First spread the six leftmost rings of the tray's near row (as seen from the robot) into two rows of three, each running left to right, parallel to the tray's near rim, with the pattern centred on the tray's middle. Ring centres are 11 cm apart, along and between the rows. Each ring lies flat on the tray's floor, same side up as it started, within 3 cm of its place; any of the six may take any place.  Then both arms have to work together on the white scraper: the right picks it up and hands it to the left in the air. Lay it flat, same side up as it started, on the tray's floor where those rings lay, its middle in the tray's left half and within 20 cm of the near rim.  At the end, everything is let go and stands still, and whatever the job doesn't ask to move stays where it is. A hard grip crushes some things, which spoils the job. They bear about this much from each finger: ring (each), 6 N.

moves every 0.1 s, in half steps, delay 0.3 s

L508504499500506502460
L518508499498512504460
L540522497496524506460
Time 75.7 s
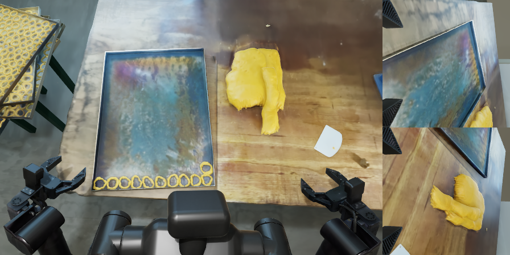C568 R614744303470558576593501536103e596754203 L394743312534556575591500459103e405754211

L556532496495536510460
L570542493493546513460e482466467
L578546493493552515465e468456470
L578550491491554517479
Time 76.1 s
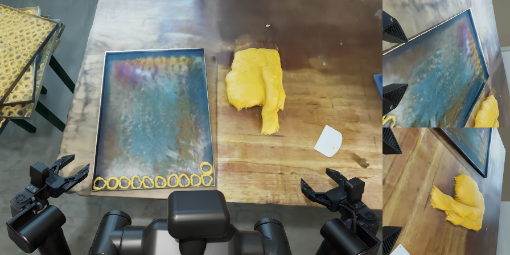C568 R614744303470558576593501536103e596754203 L402746312543559568583505444056e404752209

L580548492491554515491
L580546492491554515500
L582546492491554517500e436448529
L582546492491556517500e429440543
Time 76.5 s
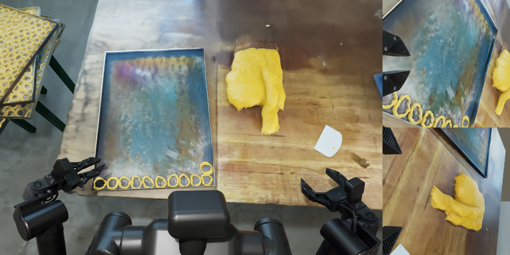C568 R614744303470558576593501536103e596754203 L418755311558567546555510417022e398745208

L580548490491556519500
L580546492493556519500
L580544492493556517500
L578542495493556517500
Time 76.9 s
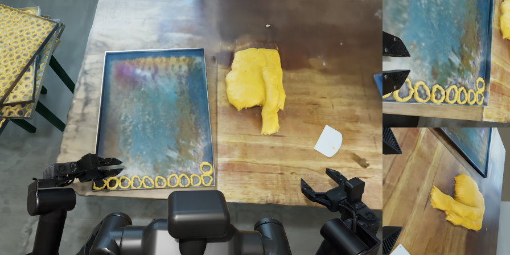C568 R614744303470558576593501536103e596754203 L435764310562576518517510402021e386736217

L578542497495556518500
L566536497495550518500
L538528499497540518500
L510520505499524516500
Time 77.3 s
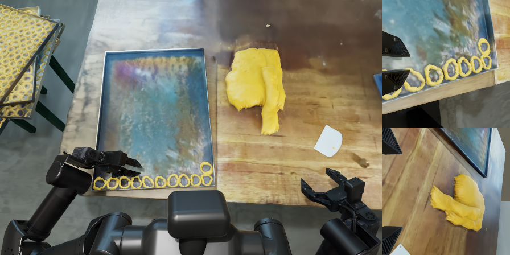C568 R614744303470558576593501536103e596754203 L453773308556582491477505403021e376718239

L510522497497520514500
L513524487495518510500
L507516491496510506500
L502508498
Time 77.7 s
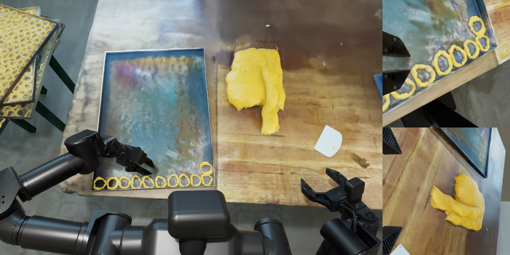C568 R614744303470558576593501536103e596754203 L461776309547586480458502409021e374688264

hold
Le496508496
Le496508494
hold
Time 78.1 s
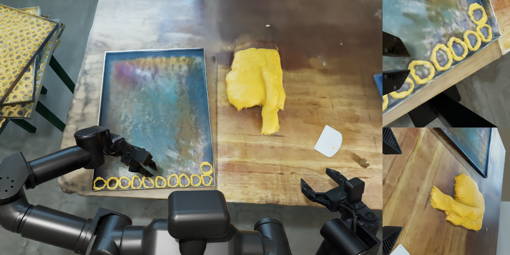C568 R614744303470558576593501536103e596754203 L462778308544587477454500411021e377682270

hold
hold
L510504493
L519508489
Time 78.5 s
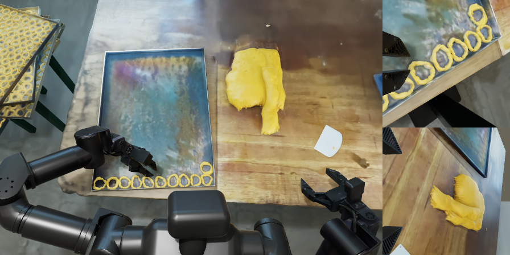C568 R614744303470558576593501536103e596754203 L462778308544587477454500411021e377683271

L539516477
L548524473
L536526471
L521524479498502500500
L513522487
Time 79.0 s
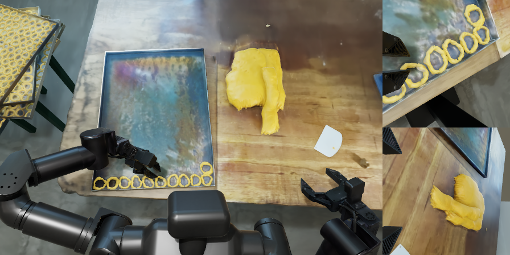C568 R614744303470558576593501536103e596754203 L469781306545587478455501411021e379682274

L511520491
L508518493
L506516496
L502510498
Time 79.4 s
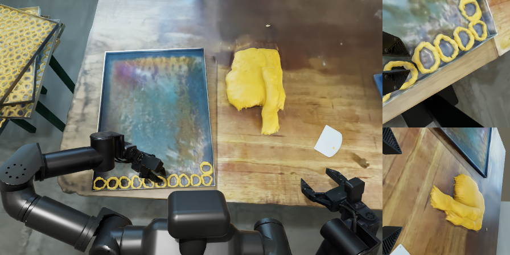C568 R614744303470558576593501536103e596754203 L472785303545586477454500411021e382681279

hold
hold
hold
L500502502
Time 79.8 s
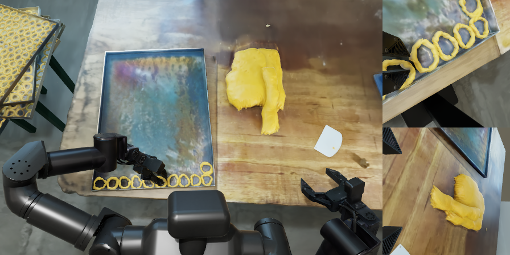C568 R614744303470558576593501536103e596754203 L473787302545586477454500411021e383682281

L500504502
L500504502
L500504500
L498504500
L498504500
L498504500
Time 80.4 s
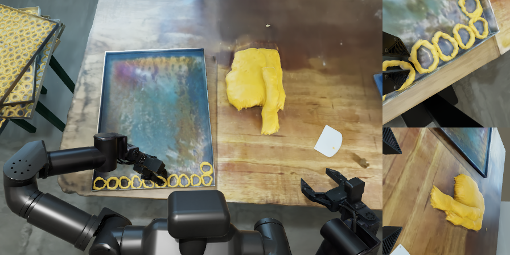C568 R614744303470558576593501536103e596754203 L473787302545586477454500411021e383682281

L498504500
L498504500
L498504500
L498498500
L498492500
L498494500500498500488
L500496498500500500488
L500500498500500500492
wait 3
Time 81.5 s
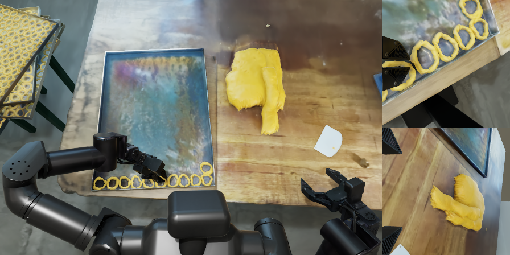C568 R614744303470558576593501536103e596754203 L473787303545586477454500411009e383682280

L500492498
L500486498
L500472506
L503464510
L503468514
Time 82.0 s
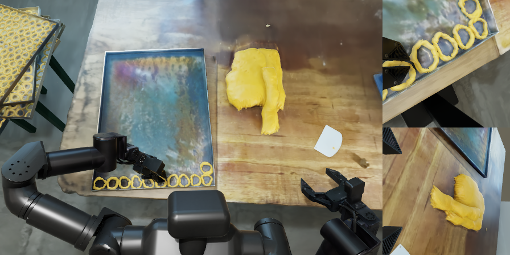C568 R614744303470558576593501536103e596754203 L473785302545587477454500411009e382681280

L503478512
L501488508
L500496504
hold
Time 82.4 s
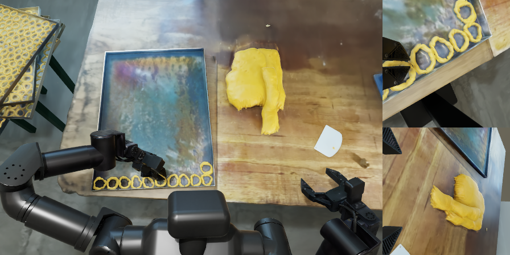C568 R614744303470558576593501536103e596754203 L473780304545586477454500411009e382680278

hold
L501498516500496500500
L504498530500492500500
L507502566500486500500
L510502592500480500500
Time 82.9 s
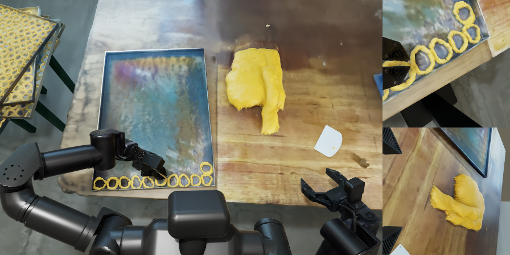C568 R614744303470558576593501536103e596754203 L473779305545586477455500411009e383679279

L514502615500474502500
L517504623500472502500
L517506629502472502500e542514555
L517506629500472502500e544520553
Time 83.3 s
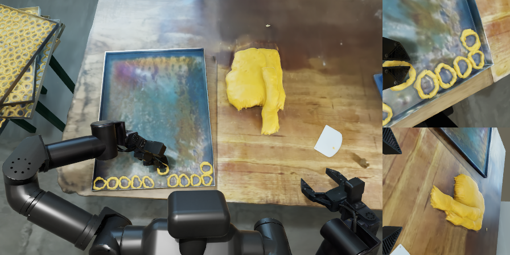C568 R614744303470558576593501536103e596754203 L475778322548586484469500405009e387678286

L519504627498472500500
L519506627500472500500
L519506629500470500500
L519506629500470500500
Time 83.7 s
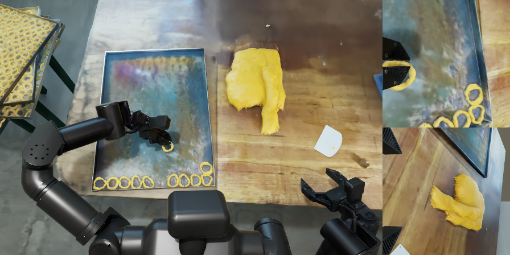C568 R614744303470558576593501536103e596754203 L479778349550586495490500401009e397680296

L521506629500472502500
L521506627500472502500
L522508619500474500500e581546544
L522510611500476500500e587554538
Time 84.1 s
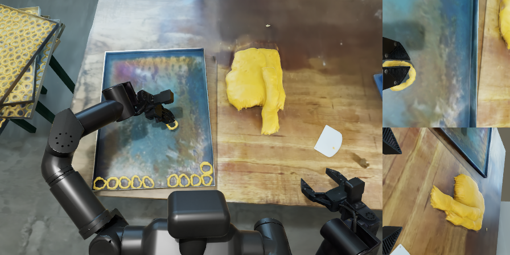C568 R614744303470558576593501536103e596754203 L482778376550586506512500401009e410684306

L519526577498484500500
L517540549498490500500
L510544525
L509540513
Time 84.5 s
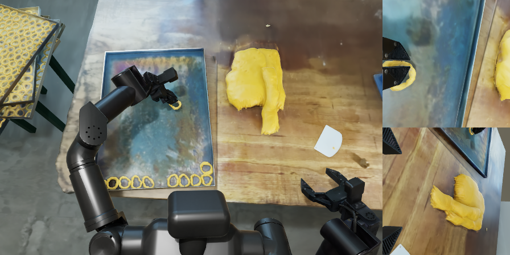C568 R614744303470558576593501536103e596754203 L485779399548586515528501404009e425692314

L504524506500500500511
L504512500500500500511
L502502500500502500509
hold
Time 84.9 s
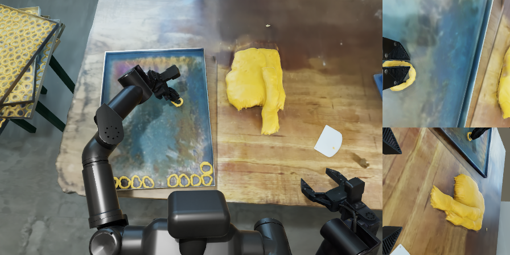C568 R614744303470558576593501536103e596754203 L486786402548587515531500405011e433699316

hold
hold
hold
hold
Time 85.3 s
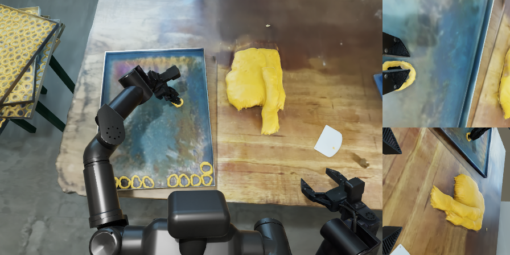C568 R614744303470558576593501536103e596754203 L486786403548587515530500405020e433699316

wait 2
L500486498
L500472498
L492462478502506500500
L485460457502512498500
L473472426500520498500
L465484404502526500500
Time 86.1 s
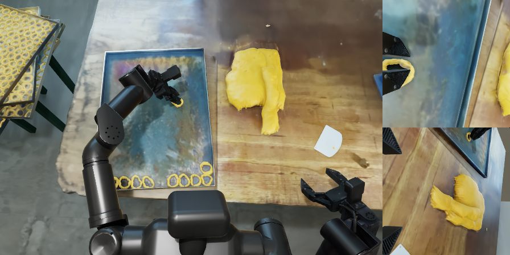C568 R614744303470558576593501536103e596754203 L486783400548587514528500404020e429696315

L462492388500530500500
L462490386500532500500
L464492384500532498500
L466492384500530498500e418496444
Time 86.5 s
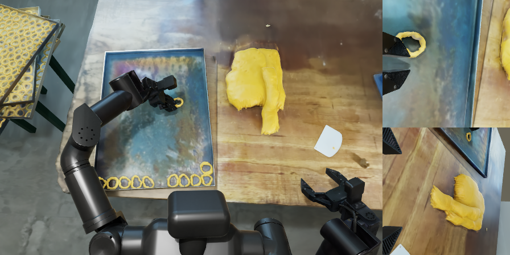C568 R614744303470558576593501536103e596754203 L481781381550587505509500400020e413689309

L464492384500530500500e422502441
L468490384500530498500
L468492384500532496500
L466494384500530498500
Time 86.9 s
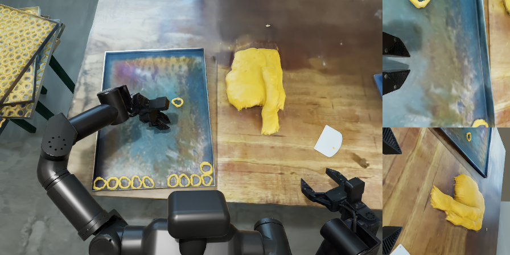C568 R614744303470558576593501536103e596754203 L474780357548587493485500401020e398686298

L468494384500530498500
L470492384500532498500
L470492386500530498500
L472492386500530498500
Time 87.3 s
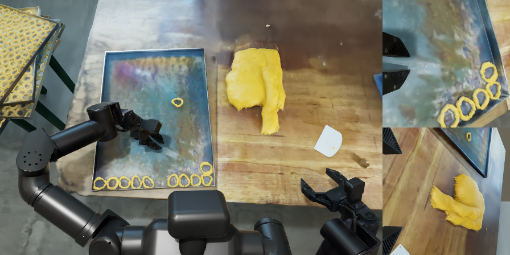C568 R614744303470558576593501536103e596754203 L467780332546587481461500408020e386687286

L475500401502524498500
L480508417502516496500e465540432
L488512443500508496500
L495514462
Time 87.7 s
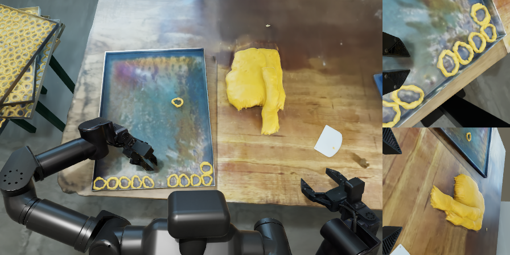C568 R614744303470558576593501536103e596754203 L460780310540587471442500418020e378690274

L499508480
L501500490
hold
hold
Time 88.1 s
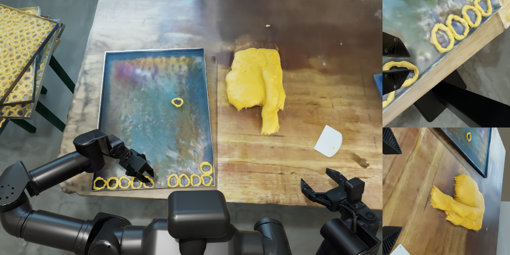C568 R614744303470558576593501536103e596754203 L458783301540586470439501421020e374695266

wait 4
L502508502
L502518502
L502522498
L502524496
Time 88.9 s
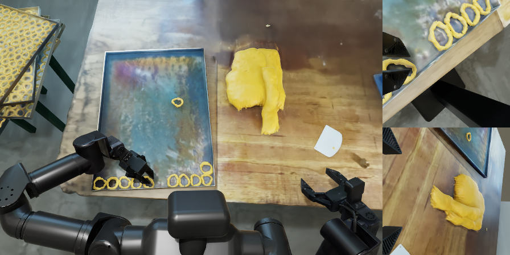C568 R614744303470558576593501536103e596754203 L459783301541586470439501420020e374695266

L502514498498500502488
L500506498498500502488
L500502500500500500492
hold
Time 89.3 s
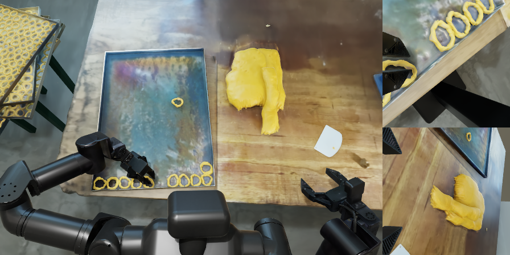C568 R614744303470558576593501536103e596754203 L459786301540587470439500420017e374695267

hold
hold
L500494500
L500488500
